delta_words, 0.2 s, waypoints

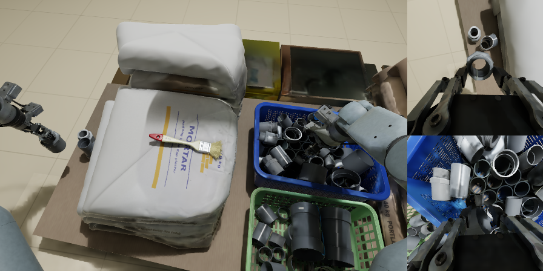R 404 846 454, -10 99 13, 77 0 64, 42. L -589 778 492, 6 98 20, 95 0 -32, 51. Camera 1036, 0 84 54, 100 0 0

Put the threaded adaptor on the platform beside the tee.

R right 1 down 7 away 1 tipnear 1 ccw 1 tipright 1 close 2 L down 20 away 8 tipaway 0 close 41
